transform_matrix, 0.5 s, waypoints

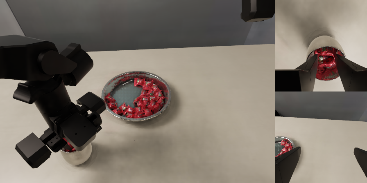R 351 -286 309, 78 0 -63, -1 -100 -1, 86. L 243 153 76, 0 0 -100, -71 70 0, 28. Camera 0 16 464, 71 -6 -70, -11 -99 -3
right matrix: 0.632 -0.008 0.775 0.351 -0.012 -1.000 0.000 -0.286 0.775 -0.009 -0.632 0.309; gripper: 0.086
left matrix: -0.702 -0.713 -0.001 0.243 -0.713 0.702 0.003 0.153 -0.001 0.003 -1.000 0.076; gripper: 0.028

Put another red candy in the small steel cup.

right matrix: 0.631 -0.009 0.776 0.351 -0.013 -1.000 -0.001 -0.286 0.776 -0.009 -0.631 0.310
left matrix: -0.703 -0.711 -0.003 0.243 -0.711 0.703 0.004 0.152 0.000 0.005 -1.000 0.088; gripper: 0.027
